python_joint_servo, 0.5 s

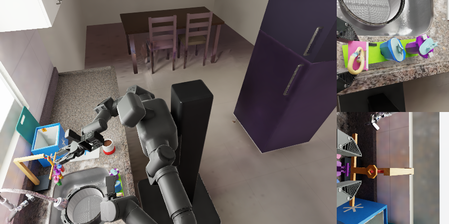R joints -46 -36 56 -130 -88 25 -90, 512 -73 230, 91 -3 -42, -3 -100 1, 46. L joints 60 85 44 -150 27 38 -50, 234 180 91, -4 -50 -87, -100 9 0, 47. Camera 96 690 1164, -19 -70 -69, -96 26 0
right.servo_j([-0.807, -0.635, 0.974, -2.271, -1.531, 0.441, -1.566])
right.gripper.move(0.046)
left.servo_j([1.044, 1.489, 0.759, -2.625, 0.475, 0.656, -0.881])
left.gripper.move(0.047)

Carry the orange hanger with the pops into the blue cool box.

right.gripper.move(0.045)
left.servo_j([1.057, 1.505, 0.743, -2.608, 0.468, 0.640, -0.857])
left.gripper.move(0.001)
